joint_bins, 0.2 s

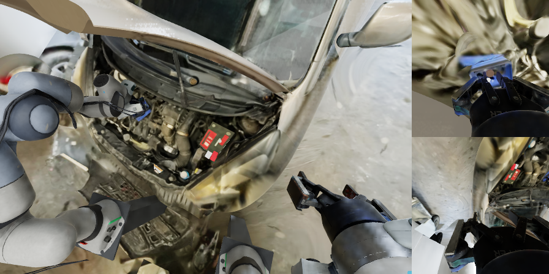R joints -3 -64 -9 -160 -3 125 -5, 345 -362 1204, 48 2 -88, 3 100 3, 88. L joints 12 55 1 -112 -1 167 -21, 546 431 635, 0 0 -100, -58 82 0, 35. Camera 305 -181 1631, 17 18 -97, 26 -96 -13

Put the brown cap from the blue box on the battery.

128 128 128 128 128 128 128 254 128 130 128 129 128 129 128 100
